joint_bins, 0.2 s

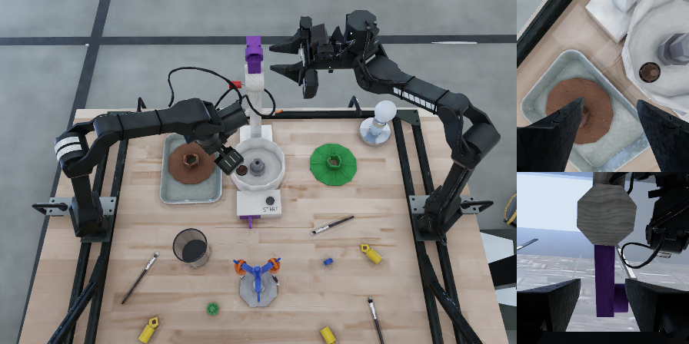R joints -48 103 85 17 -49 -5, 292 -28 369, -3 100 0, -100 -3 -8, 48. L joints 25 108 87 -60 -12 -18, 196 129 110, 25 -5 -97, -71 -69 -15, 54. Camera -294 4 1020, 42 1 -91, 0 -100 -1

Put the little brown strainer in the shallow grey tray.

128 128 128 128 128 128 155 128 144 150 118 142 168 172
